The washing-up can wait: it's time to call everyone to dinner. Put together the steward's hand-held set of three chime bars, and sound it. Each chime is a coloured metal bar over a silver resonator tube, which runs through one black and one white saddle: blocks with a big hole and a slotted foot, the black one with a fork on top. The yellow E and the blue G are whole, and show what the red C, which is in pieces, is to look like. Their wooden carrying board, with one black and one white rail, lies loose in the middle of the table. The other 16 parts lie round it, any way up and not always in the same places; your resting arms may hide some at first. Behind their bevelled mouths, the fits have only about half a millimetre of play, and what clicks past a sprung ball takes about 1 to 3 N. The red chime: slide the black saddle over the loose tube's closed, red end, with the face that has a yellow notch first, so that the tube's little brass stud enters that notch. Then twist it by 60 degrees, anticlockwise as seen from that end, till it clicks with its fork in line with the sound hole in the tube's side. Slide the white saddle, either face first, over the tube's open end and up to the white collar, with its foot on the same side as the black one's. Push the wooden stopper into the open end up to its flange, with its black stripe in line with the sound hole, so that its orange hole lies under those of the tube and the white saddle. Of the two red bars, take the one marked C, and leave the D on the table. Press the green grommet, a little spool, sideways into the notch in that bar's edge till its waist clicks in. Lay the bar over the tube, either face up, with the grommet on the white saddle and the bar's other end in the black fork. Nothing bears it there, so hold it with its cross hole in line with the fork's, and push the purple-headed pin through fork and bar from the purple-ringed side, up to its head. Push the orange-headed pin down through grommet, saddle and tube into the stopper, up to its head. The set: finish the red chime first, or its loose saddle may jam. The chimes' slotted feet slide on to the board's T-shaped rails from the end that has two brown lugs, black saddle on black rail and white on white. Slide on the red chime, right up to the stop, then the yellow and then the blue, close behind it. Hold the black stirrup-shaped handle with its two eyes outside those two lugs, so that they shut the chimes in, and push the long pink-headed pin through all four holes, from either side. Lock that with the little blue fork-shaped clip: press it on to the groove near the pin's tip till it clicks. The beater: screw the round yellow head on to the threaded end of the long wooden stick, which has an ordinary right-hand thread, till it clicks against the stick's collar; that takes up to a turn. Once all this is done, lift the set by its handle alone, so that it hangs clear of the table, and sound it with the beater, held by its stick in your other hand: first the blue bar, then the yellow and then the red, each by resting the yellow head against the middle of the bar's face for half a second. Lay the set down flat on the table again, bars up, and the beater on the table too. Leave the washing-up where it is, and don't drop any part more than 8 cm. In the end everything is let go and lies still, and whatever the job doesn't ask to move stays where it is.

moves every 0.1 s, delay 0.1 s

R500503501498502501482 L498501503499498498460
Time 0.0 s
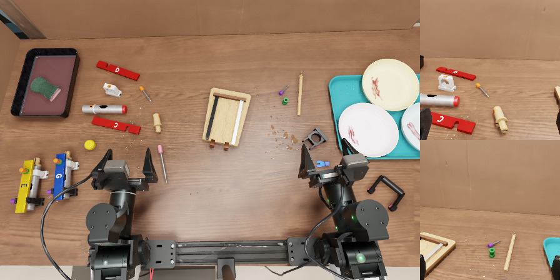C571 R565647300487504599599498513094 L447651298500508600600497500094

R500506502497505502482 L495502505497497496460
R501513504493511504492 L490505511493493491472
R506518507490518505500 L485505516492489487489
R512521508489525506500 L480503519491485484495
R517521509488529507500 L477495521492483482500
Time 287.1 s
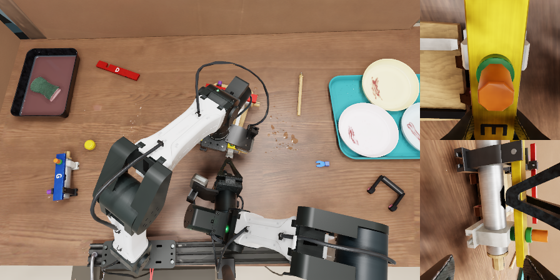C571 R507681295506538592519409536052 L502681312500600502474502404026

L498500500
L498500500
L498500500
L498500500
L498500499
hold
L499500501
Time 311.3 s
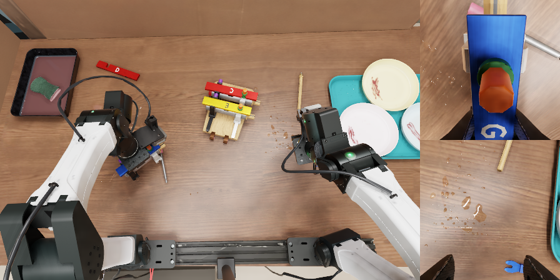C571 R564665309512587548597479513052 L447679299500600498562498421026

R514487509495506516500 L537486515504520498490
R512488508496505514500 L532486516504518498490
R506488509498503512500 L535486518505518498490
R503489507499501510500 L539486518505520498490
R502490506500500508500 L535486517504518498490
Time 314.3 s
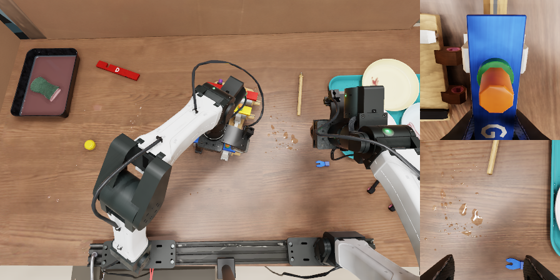C571 R571661312499591541600499504052 L499682311498600496474496403026

L511488509504503496490
L511488509504503496490
L510490507503503496490
L508491506503502496490
L506492506503501497490
L504494505502500498490
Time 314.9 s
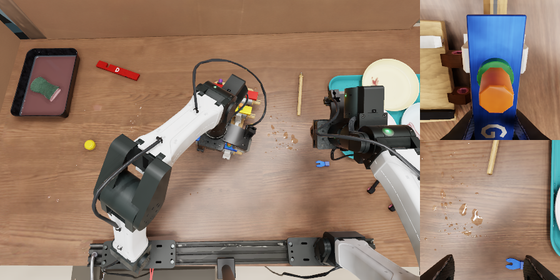C571 R571661312499591541600499504052 L501681311500600497471497404026

L503494504
L501497502
L497502496
L496502495
L496502495
L496502495
L497502496
L497502496
L498502497
L497502497
L498502497
L498502497
L498502497
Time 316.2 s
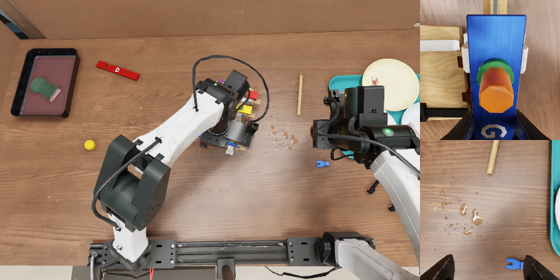C571 R571661312499591541600499504052 L503679314503600500471501404026

L498501498
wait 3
L500501501
L500503502501499501490
L501504503
L500505504501498501490
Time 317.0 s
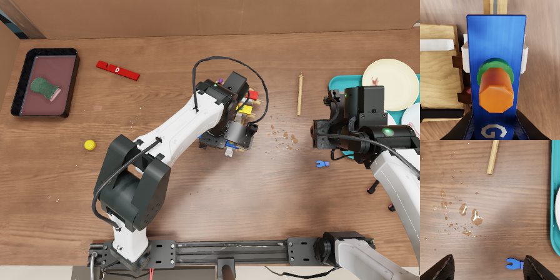C571 R571661312499591541600499504052 L502680313502600499471500404026

L500505503
L501505503
L501505503
L501505503
L501505503
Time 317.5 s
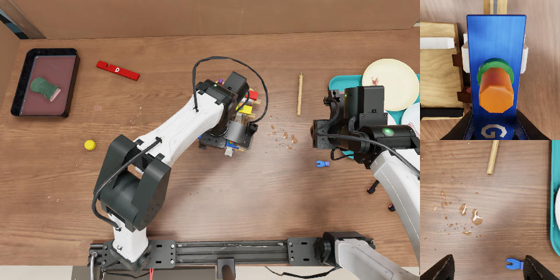C571 R571661312499591541600499504052 L502680313501600500472500404026

L501505503
L501505502
L501505502
L500504501
L500504501
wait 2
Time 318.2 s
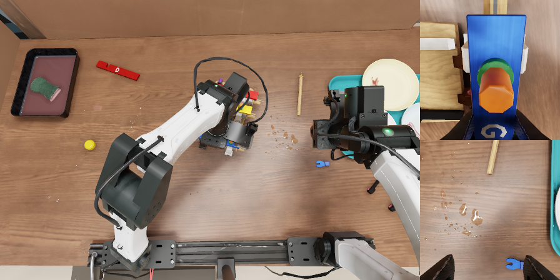C571 R571661312499591541600499504052 L502681314501600499473500404026

hold
hold
hold
hold
hold
hold
L501498501
L501498501
L501498501
L501498501
L501498501
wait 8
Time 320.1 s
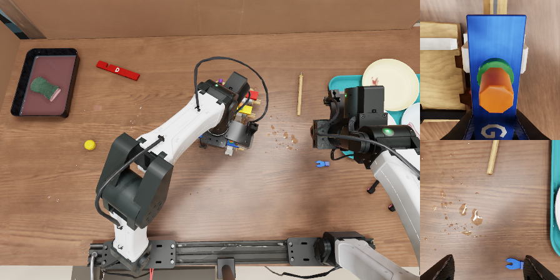C571 R571661312499591541600499504052 L502681314501600500473500404026

hold
L500500502499499500490
L501500505
L501500504
L499501502
L497500500
L498500500
